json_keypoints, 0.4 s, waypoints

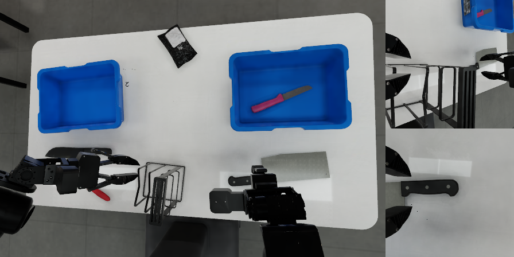R 325 -278 58, 0 0 -100, 99 11 0, 47. L 358 66 148, -7 -69 -72, -100 9 0, 24. Camera 450 -200 702, 4 18 -98, 1 -98 -18
{"right": {"points": [324.7, -278.7, 178.4, 291.5, -281.9, 58.5, 357.7, -274.6, 58.4]}, "left": {"points": [366.2, 149.7, 234.1, 336.1, 68.5, 148.2, 380.2, 64.3, 148.1]}}

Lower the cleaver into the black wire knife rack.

{"right": {"points": [320.0, -276.2, 136.4, 287.6, -281.1, 16.4, 352.9, -272.3, 16.5]}, "left": {"points": [359.3, 110.8, 198.0, 329.3, 29.6, 112.0, 373.3, 25.4, 111.9]}}
